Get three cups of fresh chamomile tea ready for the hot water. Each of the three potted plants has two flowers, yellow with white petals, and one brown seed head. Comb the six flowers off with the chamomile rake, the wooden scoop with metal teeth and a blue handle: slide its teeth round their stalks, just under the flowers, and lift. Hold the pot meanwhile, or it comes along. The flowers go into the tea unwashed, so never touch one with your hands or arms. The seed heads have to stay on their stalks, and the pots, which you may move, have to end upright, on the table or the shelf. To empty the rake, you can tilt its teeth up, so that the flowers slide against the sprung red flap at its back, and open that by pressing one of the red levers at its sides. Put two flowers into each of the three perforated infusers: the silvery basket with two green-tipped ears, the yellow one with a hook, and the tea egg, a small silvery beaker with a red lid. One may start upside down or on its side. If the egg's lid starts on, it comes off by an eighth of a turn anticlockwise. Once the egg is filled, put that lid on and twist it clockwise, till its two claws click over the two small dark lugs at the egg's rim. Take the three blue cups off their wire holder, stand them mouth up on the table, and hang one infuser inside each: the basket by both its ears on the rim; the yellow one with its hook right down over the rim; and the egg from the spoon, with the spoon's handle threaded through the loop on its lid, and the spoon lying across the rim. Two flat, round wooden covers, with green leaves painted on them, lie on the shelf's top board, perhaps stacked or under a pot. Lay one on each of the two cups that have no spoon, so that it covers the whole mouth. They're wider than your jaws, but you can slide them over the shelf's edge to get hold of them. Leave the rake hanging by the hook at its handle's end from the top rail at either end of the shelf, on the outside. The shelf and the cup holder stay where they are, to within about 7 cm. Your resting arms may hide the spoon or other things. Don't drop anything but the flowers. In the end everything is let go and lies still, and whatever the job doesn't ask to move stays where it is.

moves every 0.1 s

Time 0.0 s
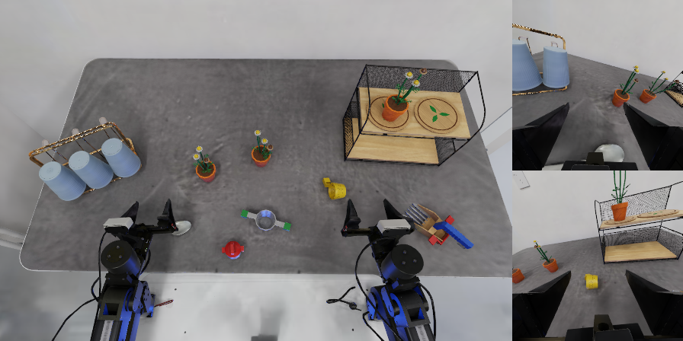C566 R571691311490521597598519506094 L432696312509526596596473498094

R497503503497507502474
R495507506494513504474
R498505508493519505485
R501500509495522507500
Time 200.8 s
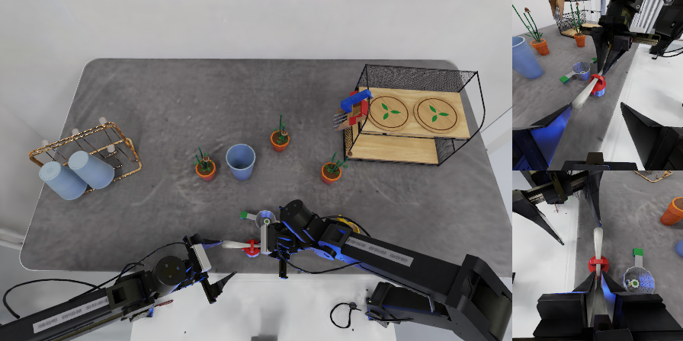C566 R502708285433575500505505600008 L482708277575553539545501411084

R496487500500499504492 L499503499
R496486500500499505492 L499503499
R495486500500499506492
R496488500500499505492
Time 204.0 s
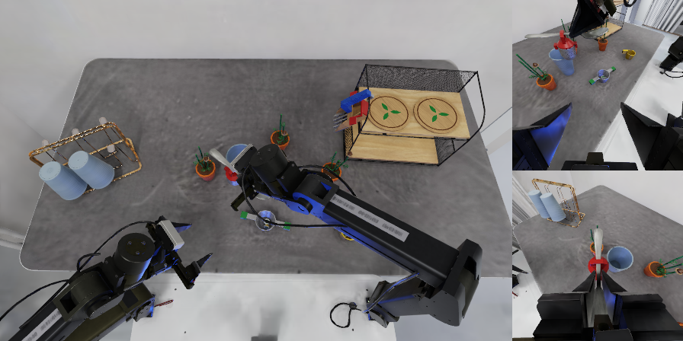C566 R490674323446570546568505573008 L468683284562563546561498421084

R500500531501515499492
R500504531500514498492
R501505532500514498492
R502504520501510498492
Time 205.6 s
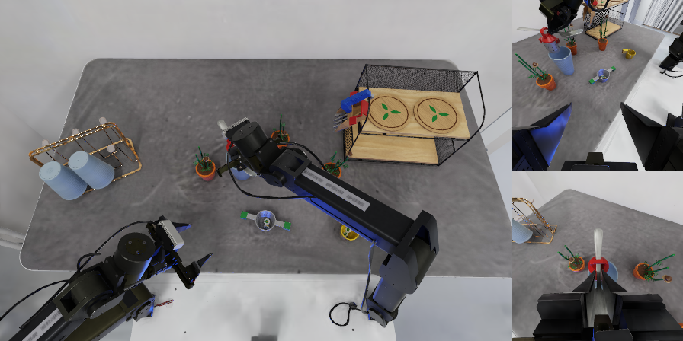C566 R488678342460571558585505552008 L468683284562563546561498421084

R502501504502502499492
R503501504501503498492
R503501503501503498492
R502501502
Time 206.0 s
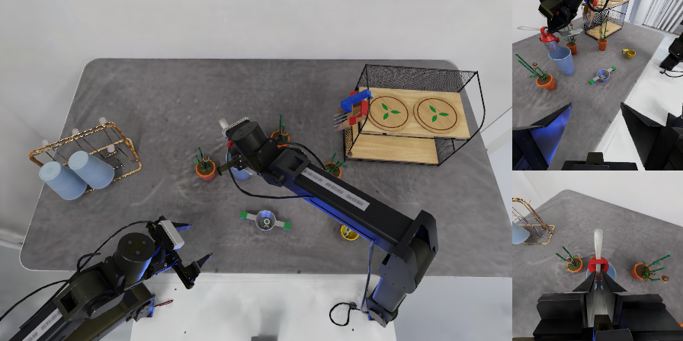C566 R488678343462571559586503551008 L468683284562563546561498421084

hold
hold
hold
hold
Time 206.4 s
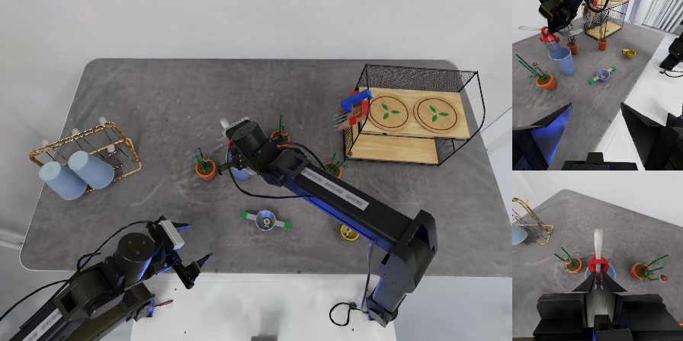C566 R489678343463571560586503550008 L468683284562563546561498421084

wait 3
R503504498
R505508495
R505514495
R503515498500499500492
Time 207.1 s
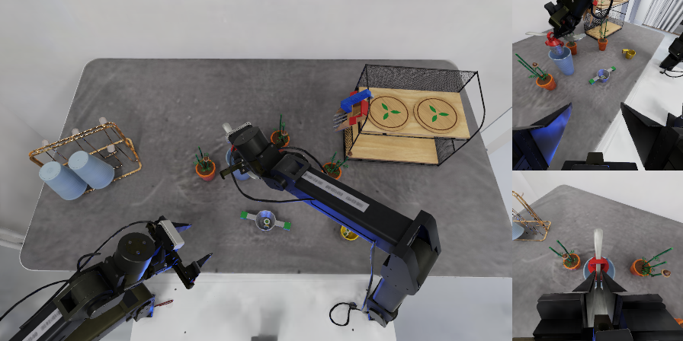C566 R490683342464572559587502550008 L468683284562563546561498421084

R500516500
R498517499499499500492
R498512500
R499512500
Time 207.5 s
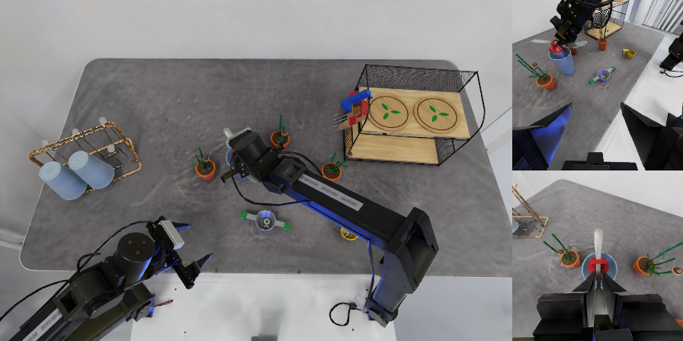C566 R490687342464573559586502550008 L468683284562563546561498421084

R499512500
R500513499499499500492
R499509499
R499507499
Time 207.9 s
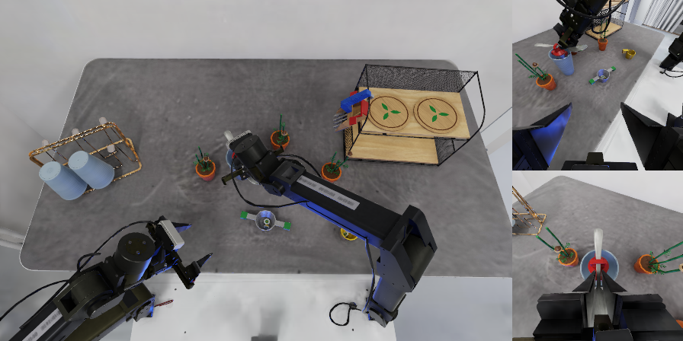C566 R490691342464573558586502550008 L468683284562563546561498421084

R499508499
R500510499499499500492
R499510499
R499510500498499500492
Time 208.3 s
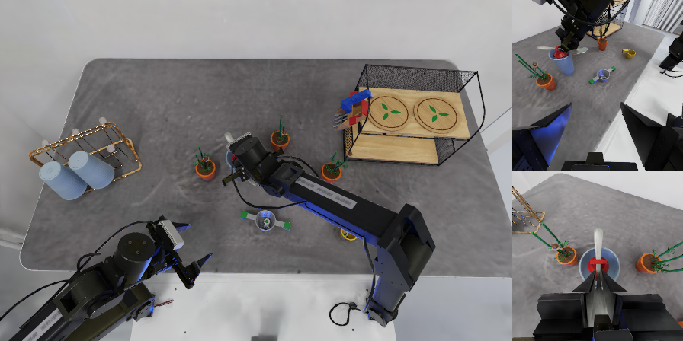C566 R490694342465574558586502550008 L468683284562563546561498421084

R499507500
R500504499
hold
hold
hold
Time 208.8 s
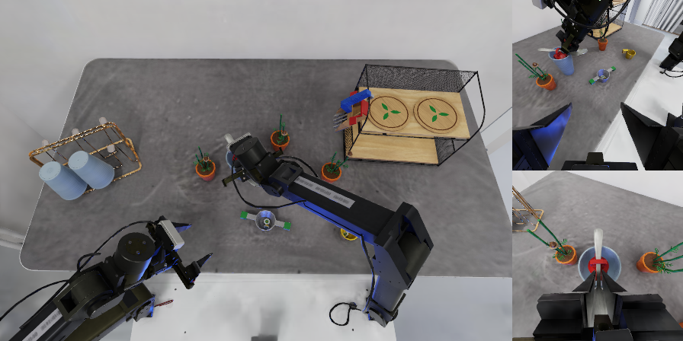C566 R490695342465574557586502551008 L468683284562563546561498421084

R500503499
R500505499
R500506500499500499492
R499506500
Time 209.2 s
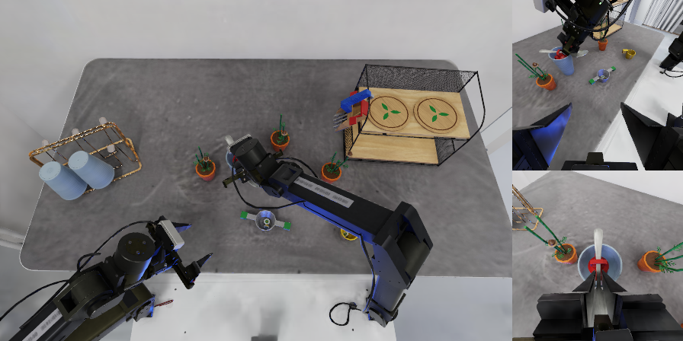C566 R490696341464575556586503551008 L468683284562563546561498421084

R500507500
R500507499
R501507499
R501506499
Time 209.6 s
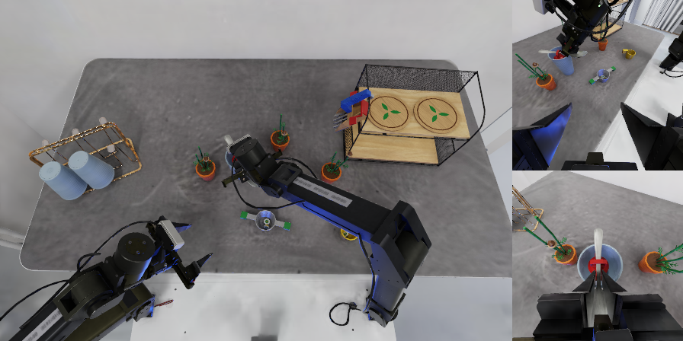C566 R490697342464574557586503551008 L468683284562563546561498421084

R502506498
R502506498
R502506498
R502506498
R500500500500500500492
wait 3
R500500500500500500514 L487499507499495500493
R500500500500500500514 L473497513498489500493
R500501500500500500512 L466496514498488500495
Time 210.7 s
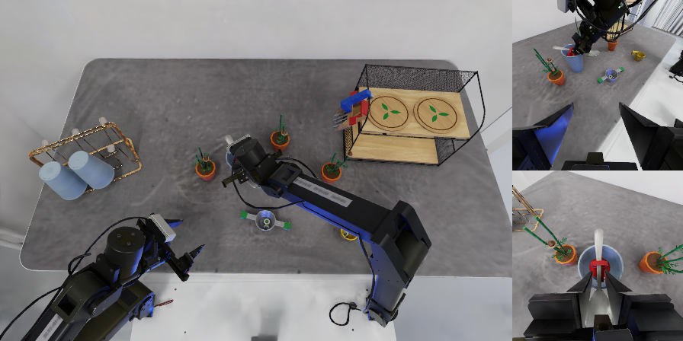C566 R490697342464574557586503551020 L461682288556564553570496429079

R504492493 L467496513498489501500
R508482486 L469497512498491501500
R511475482501500501500 L469497512498491500500
R507476483504498505518 L470497512498491500500
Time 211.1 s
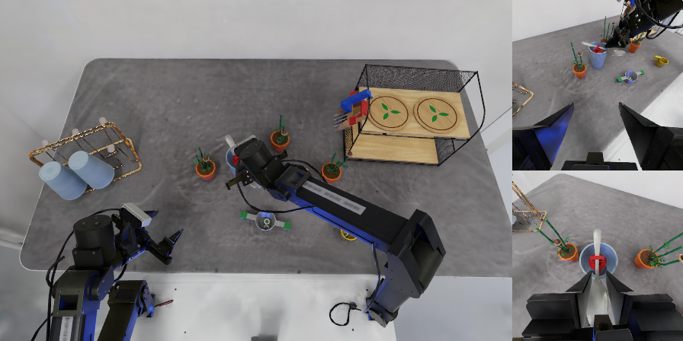C566 R493691338463573558586503551025 L447681295545565560582496443078

R503481483506497509518 L471496512498491500500
R499481485508496511510 L470495513498490500500
R495479487509495513500 L470496513498490500500
R493480489509495513500 L470496514498489499500
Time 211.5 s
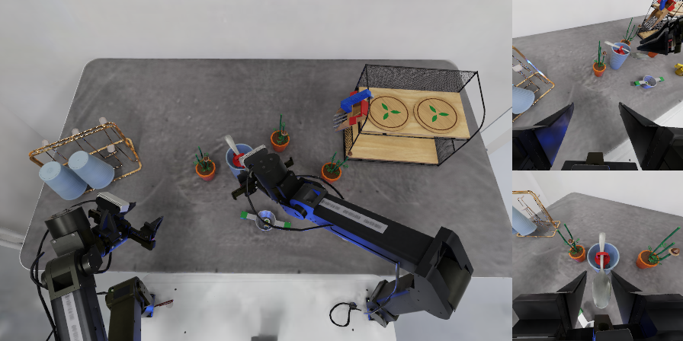C566 R494686332453563561583509555039 L434680301535568565590495457078

R493482490509495513500 L470495514498489499500
R493482490510495513500 L469494515499489500500
R493481489510494513500 L468494517499488500500
R493480489510494513500 L468494517499488500500
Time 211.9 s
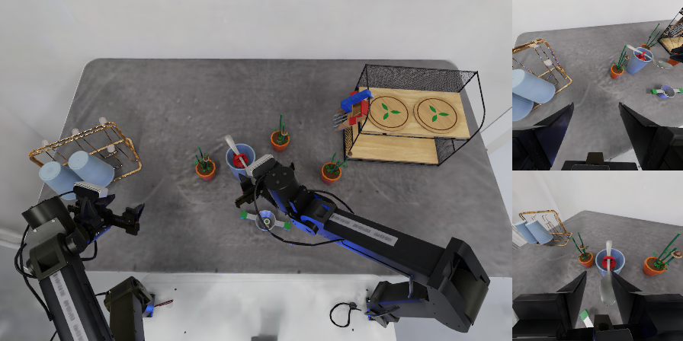C566 R493683328443551564579514559039 L424678307526569568595494470078

R493480489510494513500 L466494517499487500500
R493480489510495514500 L465494517499486500500
R494480489510495514500 L465495517498486500500
R494479489510494514500 L466496517498485500500
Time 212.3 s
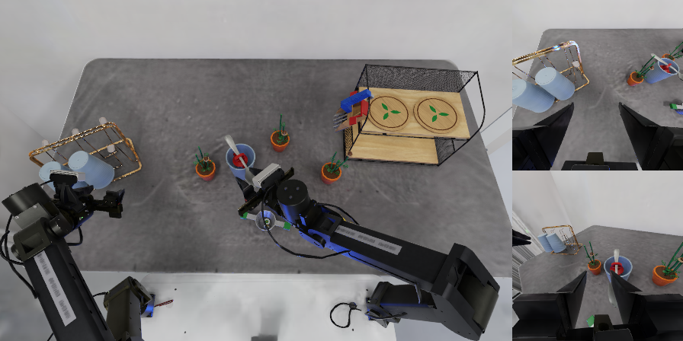C566 R491678324432532565572519566039 L409676314512571570599494489078

R494479488510494513500 L465497518498485500500
R494479487510494513500 L466498518499485500500
R495479487510495513500 L466501519499485500500
R496479487510495513500 L466503519499485500500
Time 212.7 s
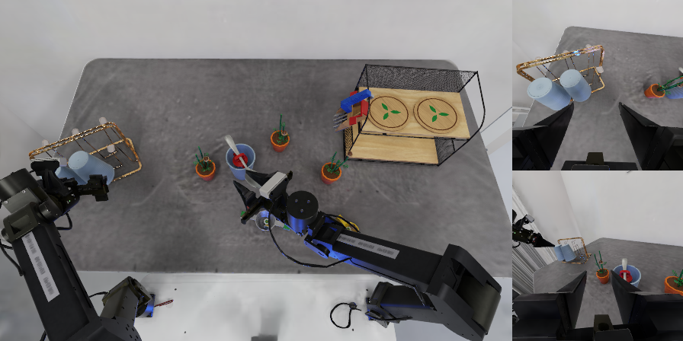C566 R490673320424515564565522572039 L396677321499572569600494507078

R496480487510495513500 L467504519499485500500
R496482488510495512500 L472508519499487500500
R496484489509495511500 L478511518499489500500
R497485491507496509500 L483511516499490500500
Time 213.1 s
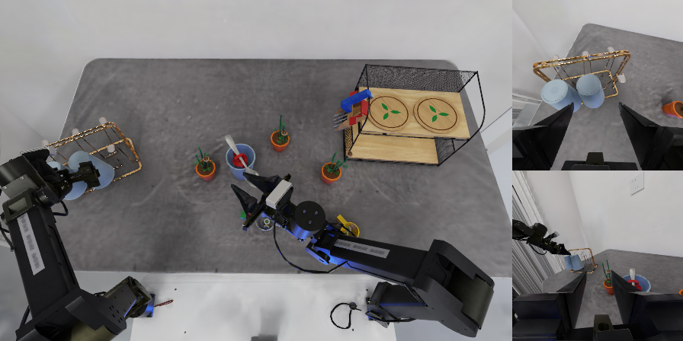C566 R489669316420498561559523578039 L387681328489574566597495522078

R498487491506496507500 L486508513500492500500
R498490492505497506500 L488507510500493500500
R498493494504497504500 L491505507500495500500
R498492493504497505500 L496503504
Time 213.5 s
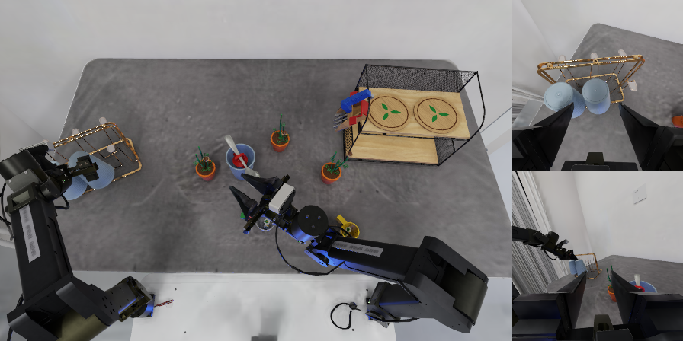C566 R488666315419490558555523580039 L383684332484574565596495529078

R498491492505497506500 L499501502
R499490492505497506500
R498490491505497507500
R498490491505496507500
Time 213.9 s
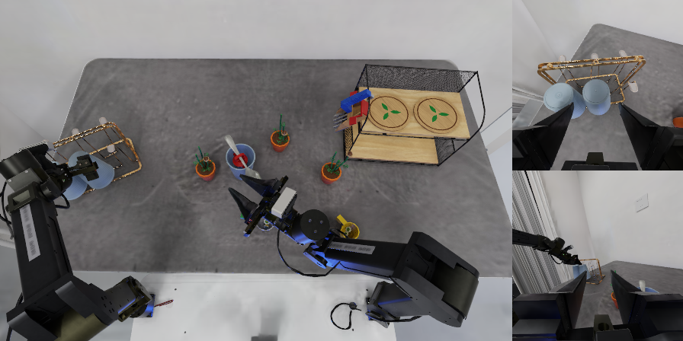C566 R487664313419481555551522583039 L382684332483574565595495530078

R499491492505497506500
R499493494503498504500
R500496496
R500498497
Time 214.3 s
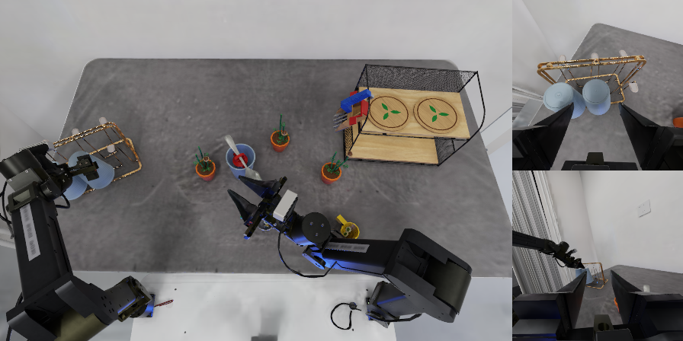C566 R487662311419476553549521584039 L382684332483574565595495530078

R500499498
R500499498
R500498498
R500498498
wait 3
L498506507500500498500
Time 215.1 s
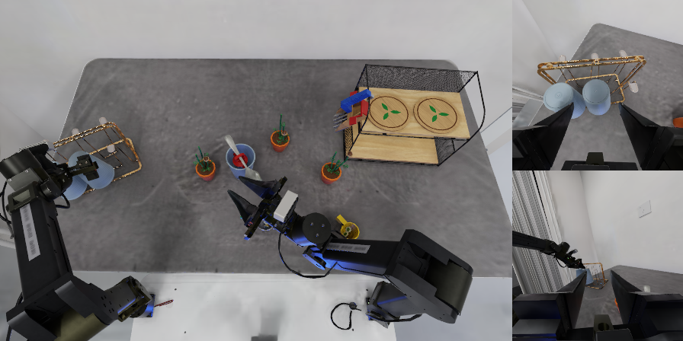C566 R487662311419476553549521585039 L382684332484574565595495530078

L496511512501500496500
L496513514502500496500
L498509513502501496500
L498507510502501497500
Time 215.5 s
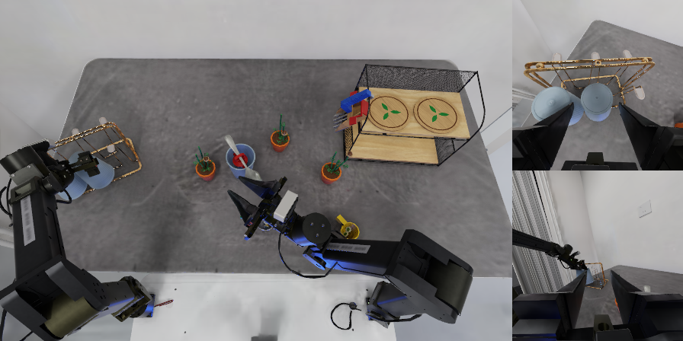C566 R487662311419476553549521585039 L381689336487575565595490530078

L499505508
L499503508
L499504507
L498505507
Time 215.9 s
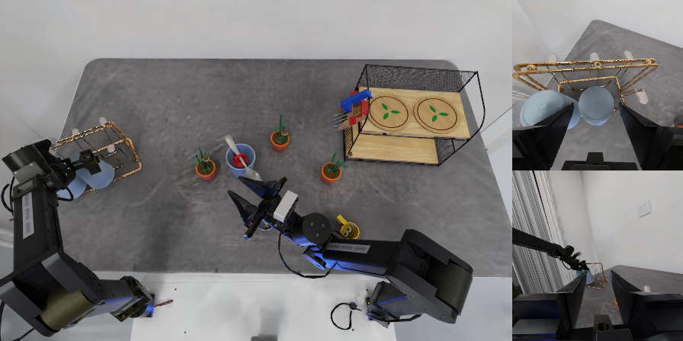C566 R487662311419476553549521585039 L381691339488574566595489530078

L498505507
L498504506
L499501503501499500460
L499500501501499500460
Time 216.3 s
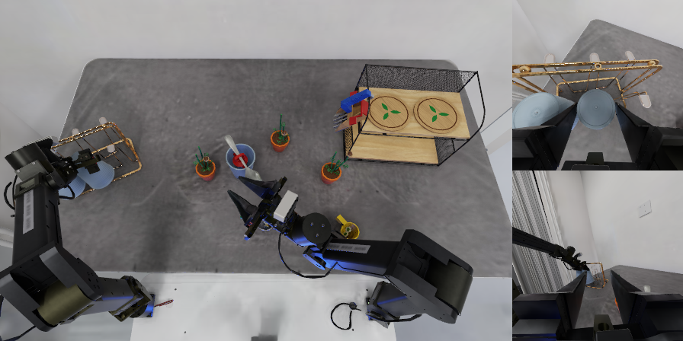C566 R487662311419476553549521585039 L380692341488574566595488530063

L499500501500500500460
L499500501500500500460
L500500500500500500460
L500500500500500500460
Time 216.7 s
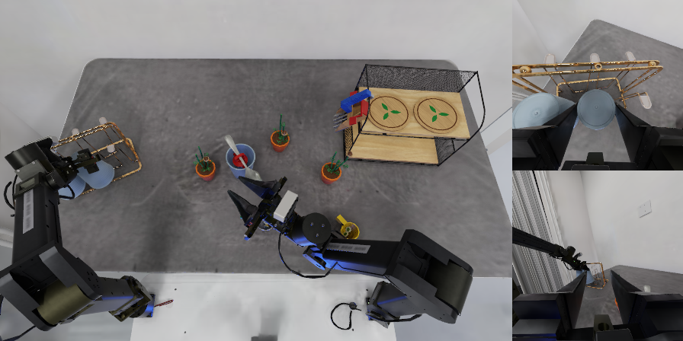C566 R487662311419476553549521585039 L380692341488574566595488530062

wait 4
L501485498
L501470497
L502463496
L503464495
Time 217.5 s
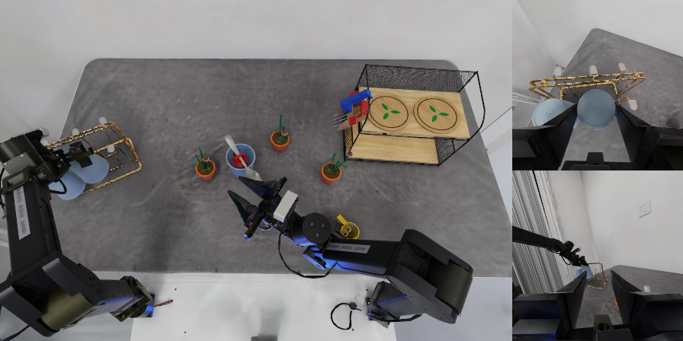C566 R487662311419476553549521585039 L380681341487573567595489530062

L504466493
L504466494
L507466494499501498490
L510466493498501496490
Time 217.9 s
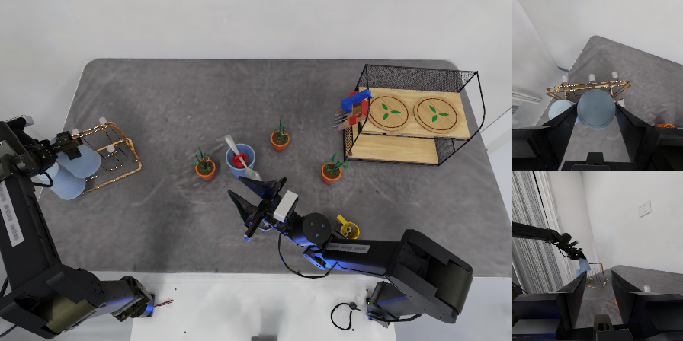C566 R487662311419476553549521585039 L381667339488574566595488530062

L511471494498501495490
L523484494495501489490
L533495494492501482490
L541497494490501478490
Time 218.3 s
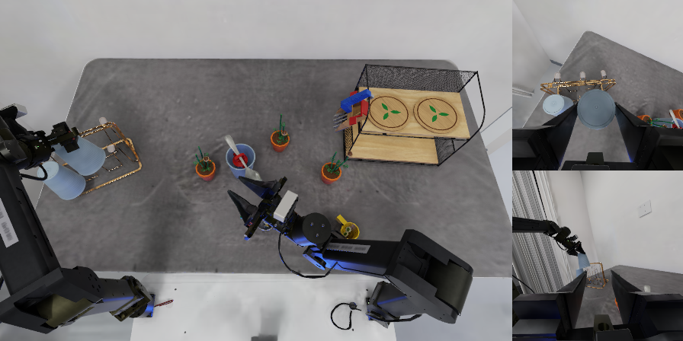C566 R487662311419476553549521585039 L389660338499578562593478530062

L542497494490500478490
L543498494490500478490
L543498494491500478490
L543499495491500478490
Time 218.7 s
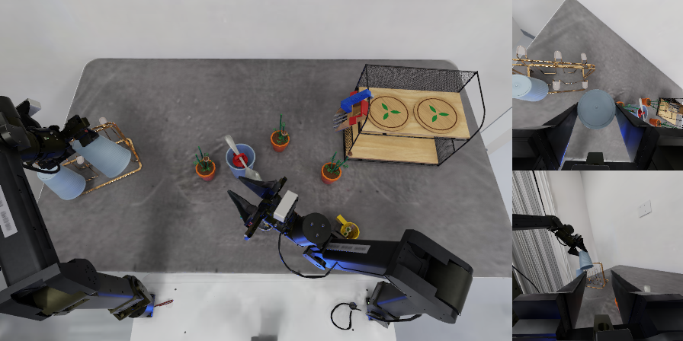C566 R487662311419476553549521585039 L404658336520583553585459533062

L543499496491500479490
L528499497493500486490
L528500497493500486490
L534500497493500484490
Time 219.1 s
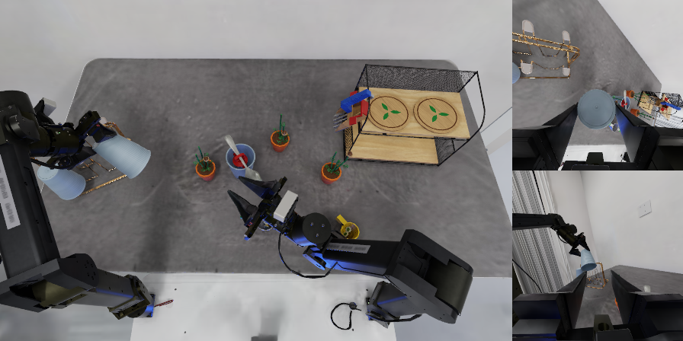C566 R487662311419476553549521585039 L416658336535582546576447537062

L530500497494500486490
L531501497494500485490
L535503497492499483490
L530502497493500486490
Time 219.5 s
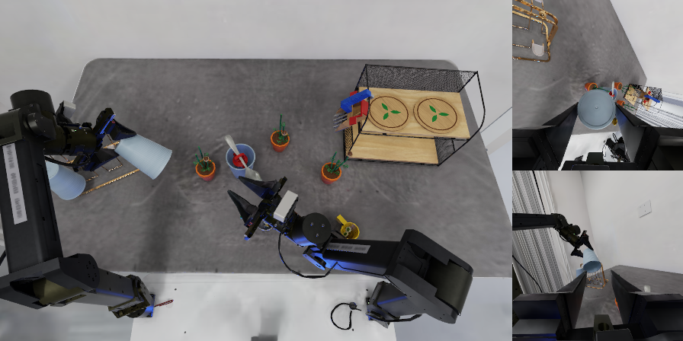C566 R487662311419476553549521585039 L428658335549578539566437541062

L530500498494500486490
L535502498493500484490
L530501499494500486490
L530499499494500485490
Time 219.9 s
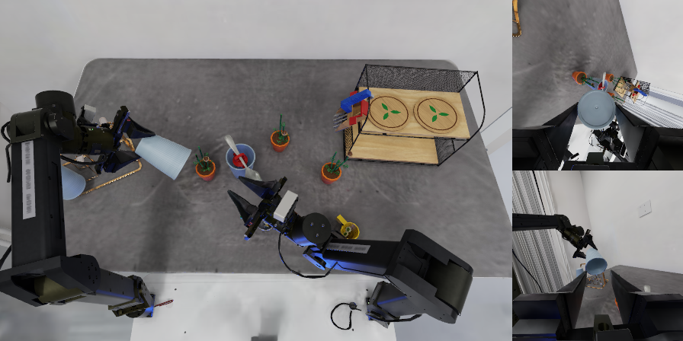C566 R487662311419476553549521585039 L439659335562571534555431547062

L535500499493500484490
L530500499494500486490
L529499500495500486490
L528499500495499486490
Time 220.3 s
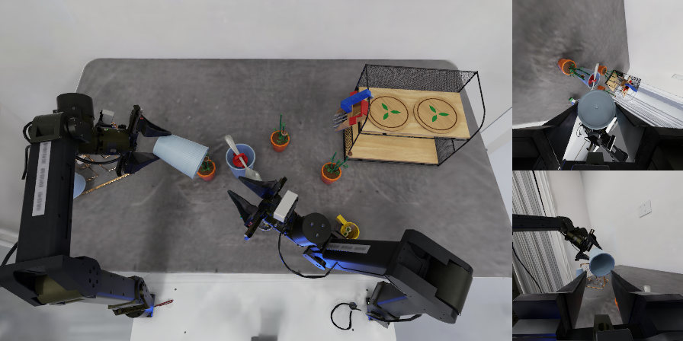C566 R487662311419476553549521585039 L450660335572563528543426552062

L530499499495500486490
L518497499497500491490
L515497500497500493490
L514498499497500493490
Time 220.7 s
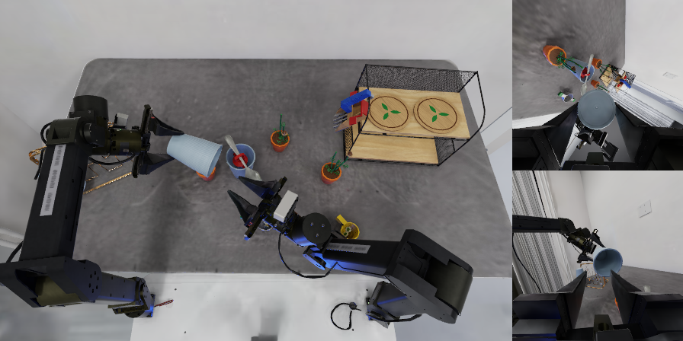C566 R487662311419476553549521585039 L457661335579556526535425556062

L515499499497501492490
L513498499498500493490
L511498499498500494490
L510498499498500495490
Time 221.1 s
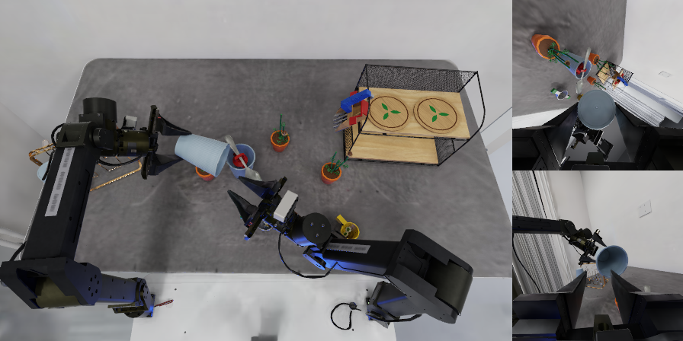C566 R487662311419476553549521585039 L461661335582552525530424558062

L509498498498501495490
L510498498498501495490
L508498498499501495490
L505498499499500497490
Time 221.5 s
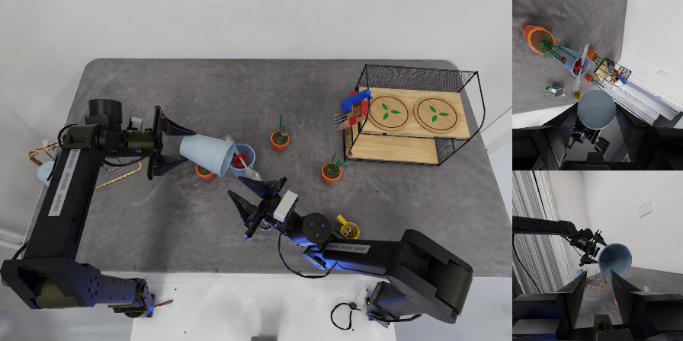C566 R487662311419476553549521585039 L464661335584549524527424559062

L502498499
L502498498
L501499498
L501499498
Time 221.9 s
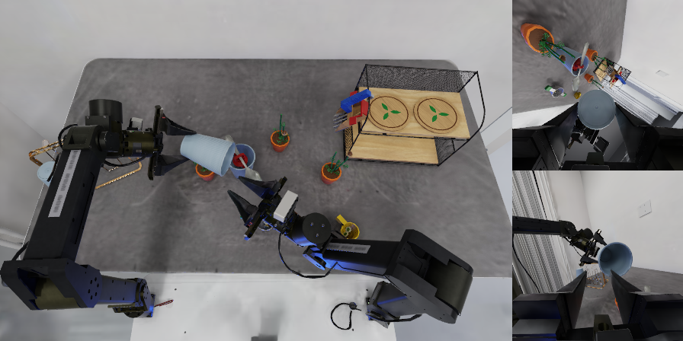C566 R487662311419476553549521585039 L464661335584548524526424559062

hold
hold
hold
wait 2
R491496506501498501500
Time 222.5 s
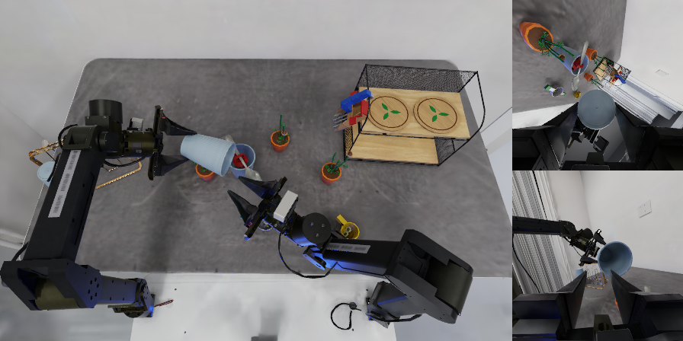C566 R487662311418476552548521585039 L464660335585548524526424559062

R484493510502498501500
R484492509502497502500
R488494509
R489494508
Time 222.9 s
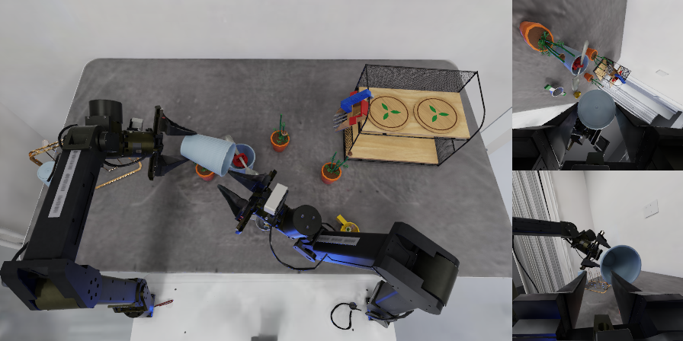C566 R481659314417473549545520587039 L464660334585548523526424560062

R490494507
R492497506500499501500
R494499505
R494497505
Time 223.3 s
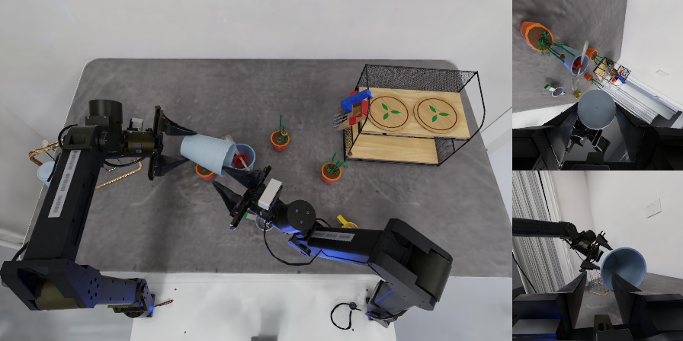C566 R478658315417473548544520587039 L464660334585548523526424560062

R494495505
R494497505
R494499505
R496499504500500500461
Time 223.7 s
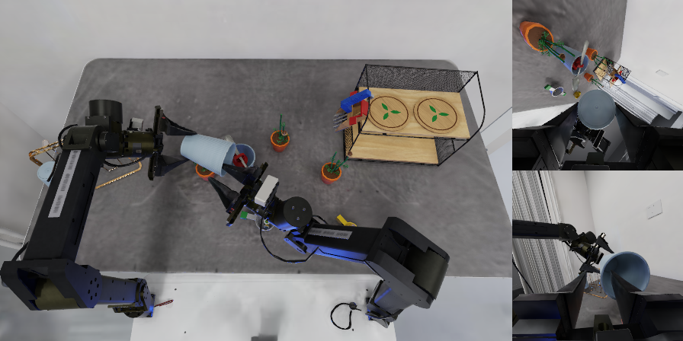C566 R477657317417472548544520587032 L464660334585548523526424560062

R498500502500500500461
R499500501500500500475
R498500500500499500495
hold
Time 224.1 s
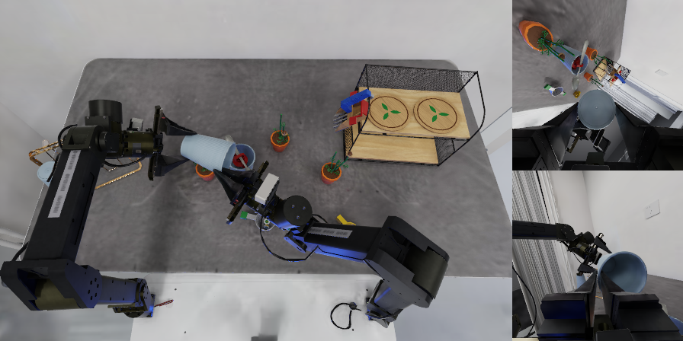C566 R477657318418472549545521587004 L464660334585547524526424560062

hold
hold
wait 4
L501500500500501500530
L501500500500501500530
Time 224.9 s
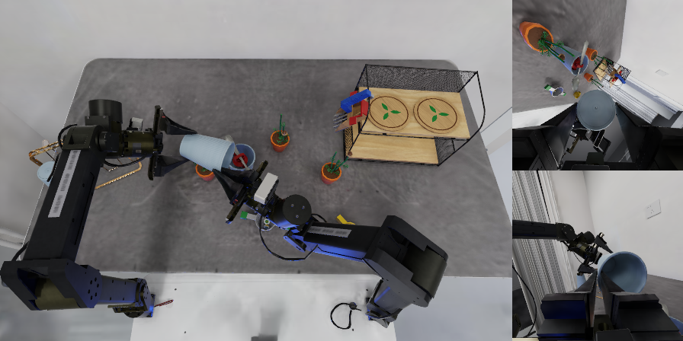C566 R476657318417473548544520588004 L464660334585548523527424559075

L500500500500500500525
R502500502 L498500501500499499506
R503499503
R502499502
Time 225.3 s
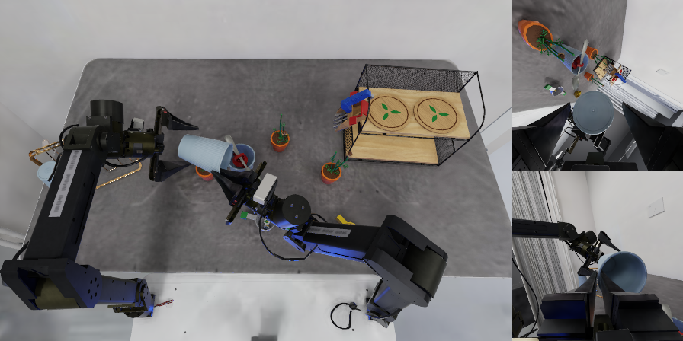C566 R476657317416473547543520588004 L465661334585547523527424559090

R502499502
R502499501 L487493497500500501500
L474487492
L474488490
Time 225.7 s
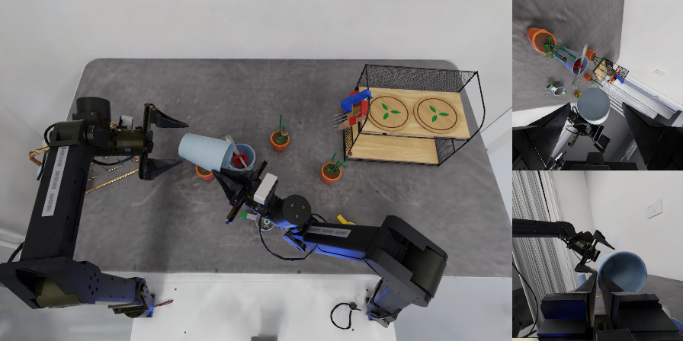C566 R476657318417472548544520587004 L458657334584548525526424559090

L476495484503503507500
L474499480506505514500
L474503479508505518500
L477506478508505519500
